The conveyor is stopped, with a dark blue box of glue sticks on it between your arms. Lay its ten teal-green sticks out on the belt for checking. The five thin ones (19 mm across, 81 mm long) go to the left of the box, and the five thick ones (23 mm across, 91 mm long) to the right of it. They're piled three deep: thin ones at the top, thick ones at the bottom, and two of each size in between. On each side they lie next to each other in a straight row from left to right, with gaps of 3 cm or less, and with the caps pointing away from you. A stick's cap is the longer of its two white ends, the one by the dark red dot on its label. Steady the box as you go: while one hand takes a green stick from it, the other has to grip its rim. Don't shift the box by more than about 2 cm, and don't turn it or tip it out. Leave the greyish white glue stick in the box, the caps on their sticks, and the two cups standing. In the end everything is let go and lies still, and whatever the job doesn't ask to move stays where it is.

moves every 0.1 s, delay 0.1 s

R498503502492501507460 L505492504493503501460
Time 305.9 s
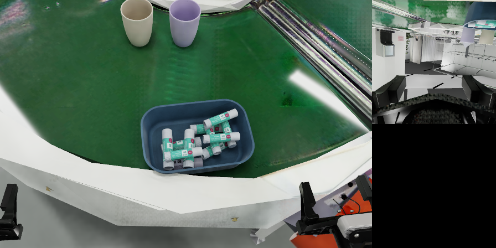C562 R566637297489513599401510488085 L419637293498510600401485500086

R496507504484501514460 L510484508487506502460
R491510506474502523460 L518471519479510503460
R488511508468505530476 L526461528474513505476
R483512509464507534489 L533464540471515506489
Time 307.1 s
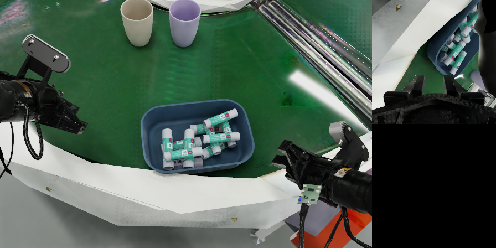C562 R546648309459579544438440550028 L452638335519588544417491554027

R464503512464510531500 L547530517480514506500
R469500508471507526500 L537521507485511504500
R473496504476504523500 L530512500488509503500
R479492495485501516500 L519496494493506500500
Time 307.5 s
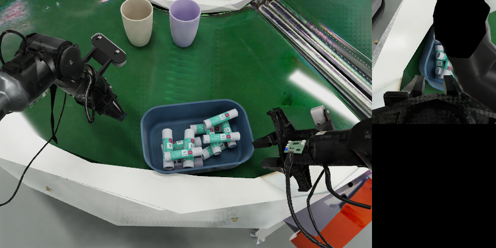C562 R539651316446580527458447574028 L463653342516596524424497564027

R484490489491498512500 L511484490497503499500
R487488486494497509500 L506477488499502498500
R487488485495496508500 L505475488
R488488485496496507500 L504476488
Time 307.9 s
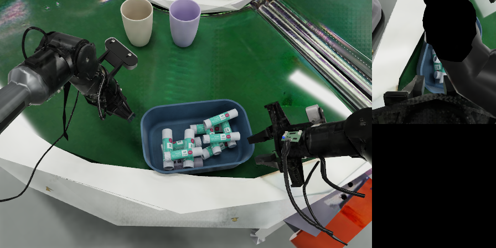C562 R538652318443579524464450579028 L466656344515597520425498566027

R488488485496495507500 L504476488
R488488484496495507500 L504476488
R488488484496495507500 L504476488
R488489484496495507500 L503476487
R488489484496495507500 L503476487
R488489484496495507500 L503479489
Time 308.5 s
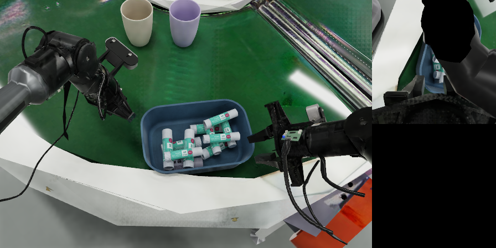C562 R538652318443578524464450579028 L466656343515597519425499567027

R488489484496495507500 L503479491
R488489484496495507500 L503479491
R489490485496496507500 L503479491
R492491488497496505500 L502480490
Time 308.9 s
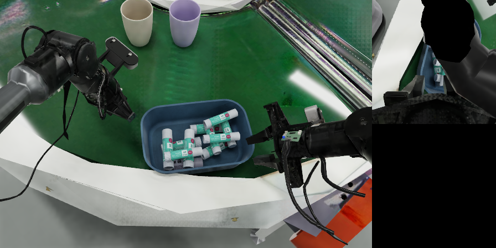C562 R536651317440577521465451580028 L466656343515597519426499567027

R494494491498497503500 L502480490
R496495492498497502500 L502484492
R496496493499498502500 L502487494
R496496493499498502500 L502488494
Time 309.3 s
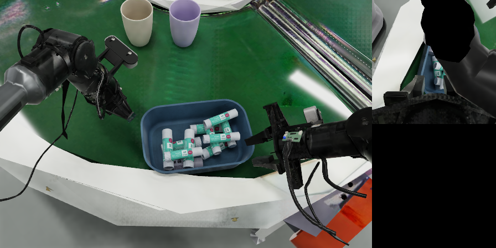C562 R536650316439577520465451580028 L466654342516597519426499567027

R496496493498498502500 L502488494
R496497493498498502500 L501488494
R496497493498498502500 L501488494
R496497493498498502500 L501488495
R496497493498498502500 L501488495
R496497493498498502500 L501488494
R497497494498498502500 L501488494
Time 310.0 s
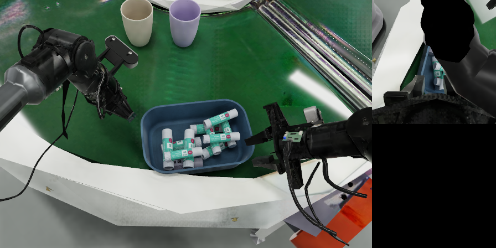C562 R535650316439576520465451580028 L466654342516597519426499567027

R497498495 L501488494
R499499498 L501488494
R499499498 L501488494
R500500498 L502488493
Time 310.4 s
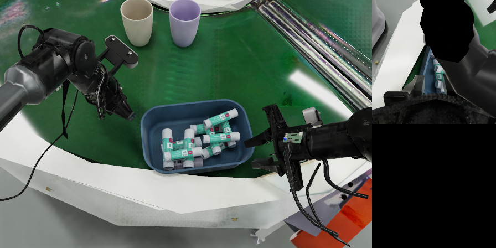C562 R535650315438576518464451580028 L466653342516597519426499567027

R500500498 L502490494
R500500498 L501494497
R500500498 L501497498
R500501498 L500497498
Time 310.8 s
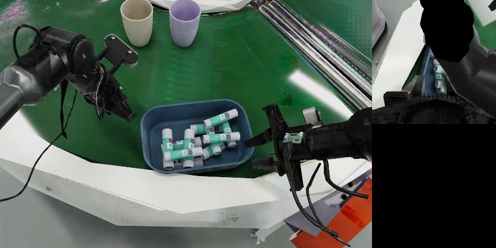C562 R535649315438576519464451580028 L467651341517597519426500568027

R499501498 L500497498
L500497498
L500498498
L500498498
R500501498 L500499499
hold
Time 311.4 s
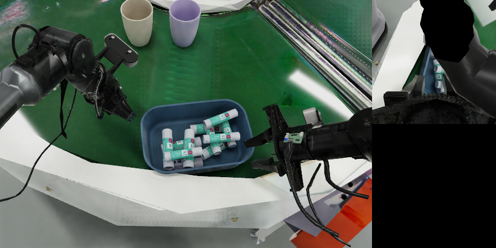C562 R535649314437576518464451580028 L467651341517597519426500567027

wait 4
R498514502
R497524503500499501500
R497525505
R498525505
R498523504
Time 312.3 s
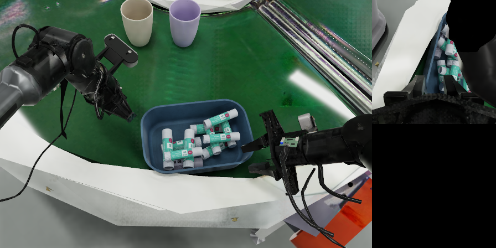C562 R534655314436575518465451580028 L467651340517597519426500567027

R499522503
R499519502
R499515501
R498513502
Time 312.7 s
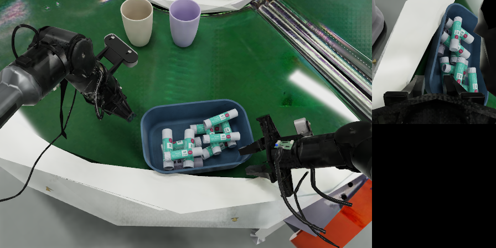C562 R534661315436575519466450580028 L467651340517597519426500567027

R497512502
R497511503
R497511502
R497511502
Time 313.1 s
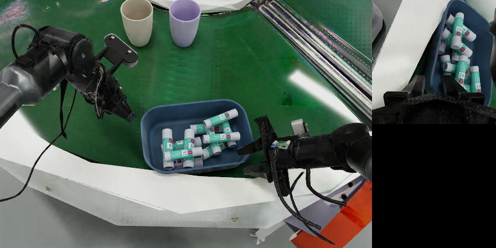C562 R534663316436575519466450580028 L467651340517597519426500567027

R498508501
R499506499
R499504498
R498503498
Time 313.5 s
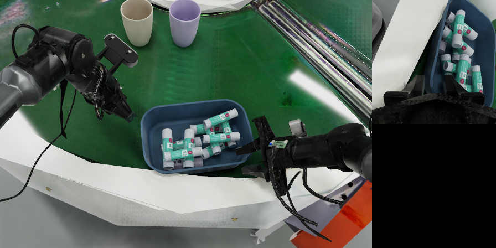C562 R533665317436575519466450580028 L467651340517597519426500567027

R498503498
R498503498
R499504498
R499503498
R499503498
R499502498
R499502498
R499502498
R499502498
R499502498
R500502499
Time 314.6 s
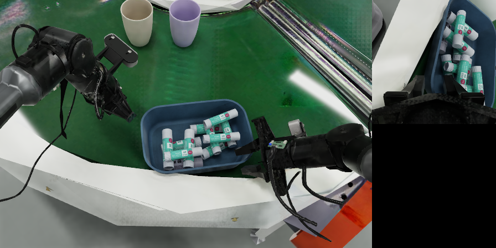C562 R533665317436575519465450580028 L467651340517597519426500567027

R500502499
hold
hold
hold
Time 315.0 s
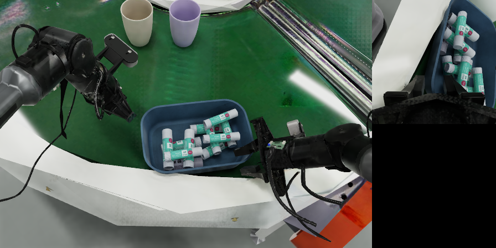C562 R533665317436575518465451580028 L467651340517597519426500567027

hold
R501501499500500500479
R501501499500500500479
R501500500500500500491
R501500500
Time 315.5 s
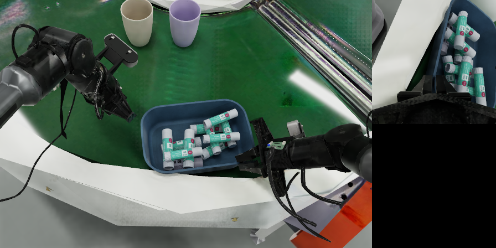C562 R533666317436575518465451580004 L467651340517597519426500567027

hold
hold
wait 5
R500500500500500500514
R500500500500500500514
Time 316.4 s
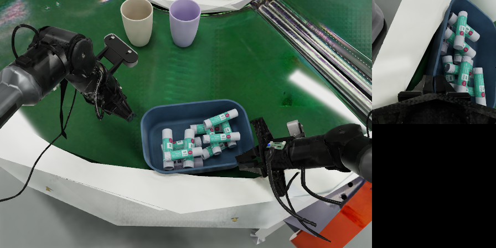C562 R533666317436575518465451580010 L467651340517597519426500567027

R500500500500500500507
hold
hold
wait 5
R500500500500500500489
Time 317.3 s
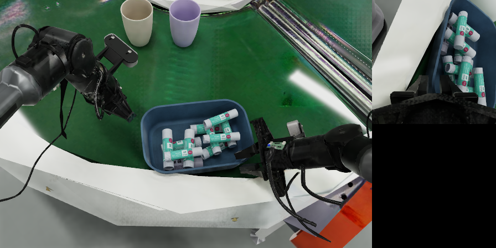C562 R533666317436575518465451580017 L467651340517597519426500567027

R500500500500500500489
hold
hold
hold
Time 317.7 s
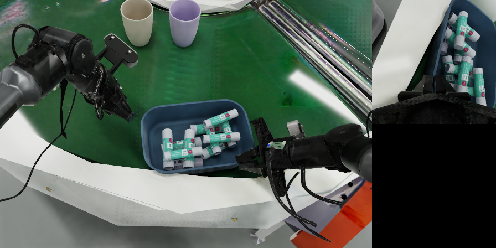C562 R533666317436575518465451580004 L467651340517597519426500567027

hold
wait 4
L514501495500506500500
L527503490500513501500
L548507479500524503500
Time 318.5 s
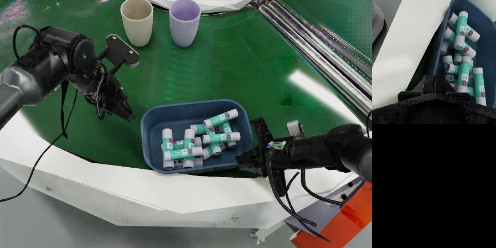C562 R533666317436575518465451580004 L470650339518596519430499571027

L561513472500531504500
L562517467499533505500
L558517465500531505500
L545514470500525504500
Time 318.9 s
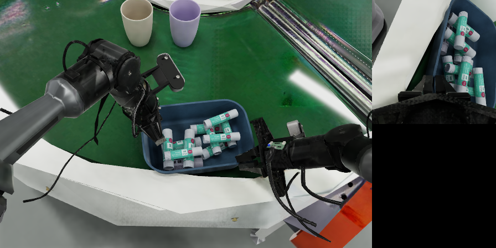C562 R533666317436575518465451580004 L488653331520597513455497589027

L535511475500520503500
L519508486500512502500
L508506494499506501500
L502505499
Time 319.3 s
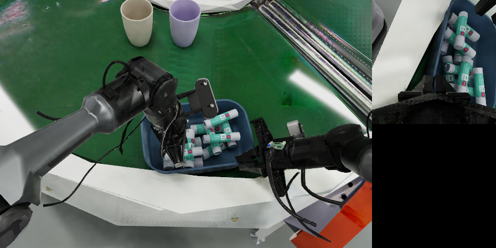C562 R533666317436575518465451580004 L499655324520597510474496597027

L500504500
L500504500
L500504500
L499504500
L499504500
L499504500
L499504500
L499504500
L499503500
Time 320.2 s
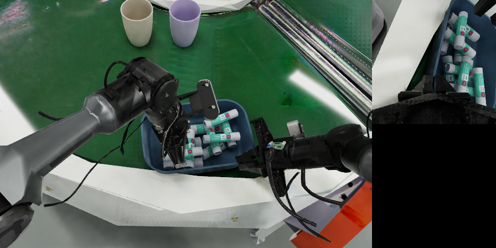C562 R533666317436575518465451580004 L499655324520597509476496597027

L500502501
L500501501
hold
hold
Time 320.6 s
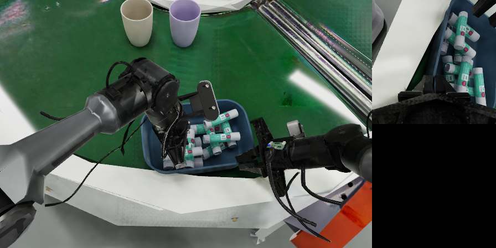C562 R533666317436575518465451580004 L499656324520598508476497597027

hold
L505507494498502502500
L509513489497504503500
L509513488497504503500
L506514490498503503500
L504513494498502502500
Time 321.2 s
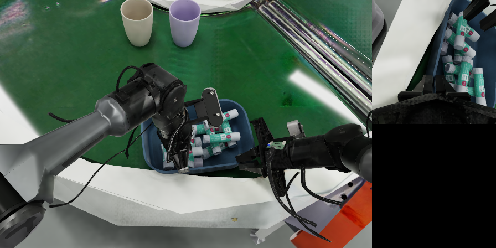C562 R533666317436575518465451580004 L501660322517598505479499598027

L502513497
L501513498498501502500
L502511498
L502510498
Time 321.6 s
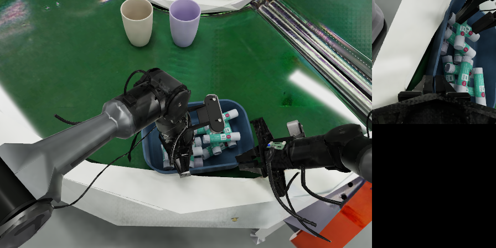C562 R533666317436575518465451580004 L501664321515599502480501598027

L502508498
L502509499
L502510498
L501508498
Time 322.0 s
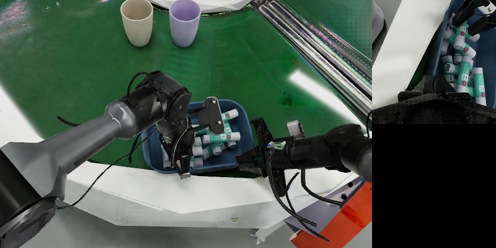C562 R533666317436575518465451580004 L502666321515599502480501598027

L501505498
L501503498
L501503498
L501503498
L501503498
L501503498
L501503498
L501502498
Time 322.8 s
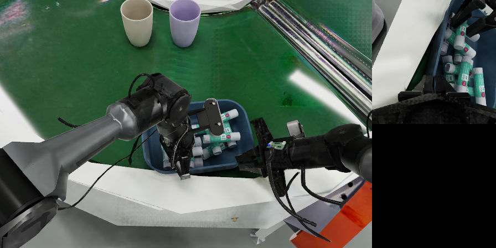C562 R533666317436575518465451580004 L502667321515599502480501598027

L501502498
L500501498
hold
hold
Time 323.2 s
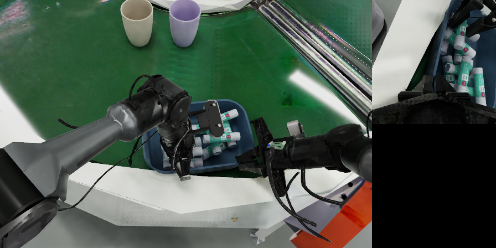C562 R533666317436575518465451580004 L502668321515599502480501598027

hold
hold
L501499499500500500495
L501499500501500500495
L501499500501500500492
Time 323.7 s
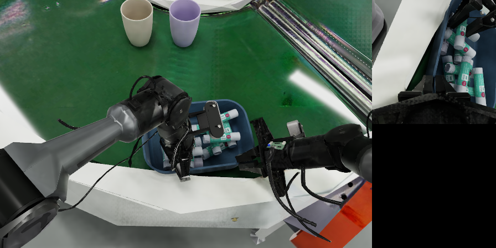C562 R533666317436575518465451580004 L502668321515599502480501598023

L500499500500500500492
L499499501500500500492
L499499501500500500492
L499499501500500500495
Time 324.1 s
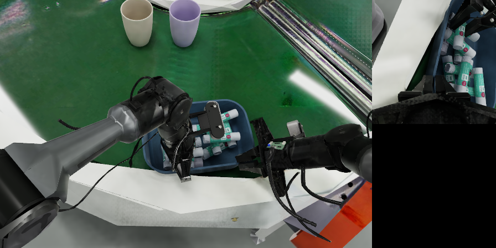C562 R533666317436575518465451580004 L502668321515599502481501598018

L499499501500500500495
L499499501500500500506
hold
hold
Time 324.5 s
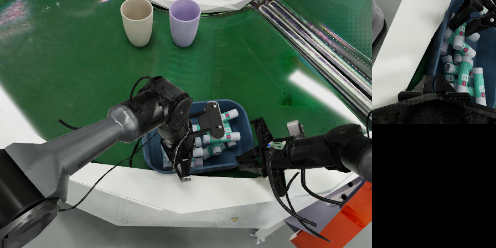C562 R533666317436575518465451580004 L502668321515599502481501598018

hold
L499483501502499499500
L499468501503499497500
L482463518504487496500
L465463536504475496500
L446476550502464498500
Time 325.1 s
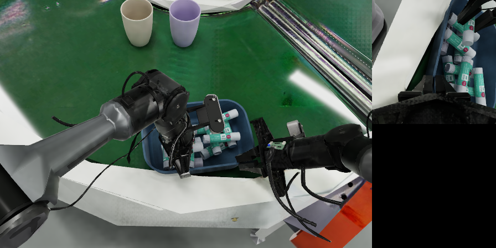C562 R533666317436575518465451580004 L499660324518598506472499596018

L435488556500460500500
L428495553499459501500
L426498549498458501500
L423499543498458501500
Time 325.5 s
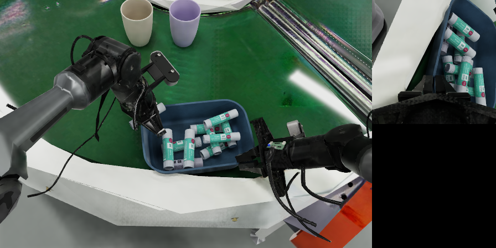C562 R533666317436575518465451580003 L477658341514598513432500573018

L421499539498458501500
L418501533498458501500
L416501529498458502500
L419509523498461502500
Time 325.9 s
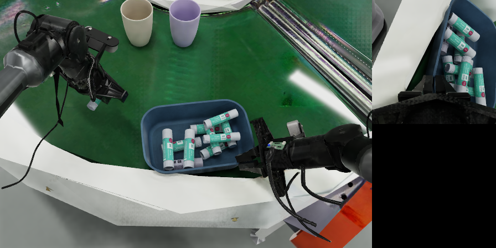C562 R533666317436575518465451580003 L451657352508598516406502533018

L422516518498463502500
L443532512498473502500
L461544508499482502500
L480546505500491502500
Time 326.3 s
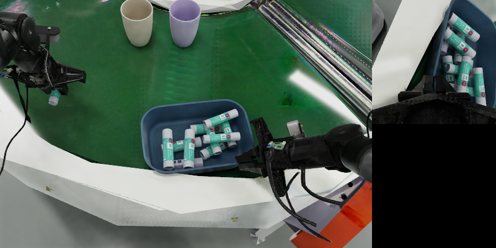C562 R533666317436575518465451580003 L432663355502599515400502501018

L491541503501496502500
L495530503
L495521504
L495516503
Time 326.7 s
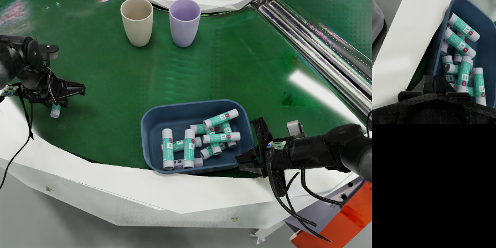C562 R533666317436575518465451580003 L429676355501599514400502495018

L496514502
L495510502
L496506502
L496504502
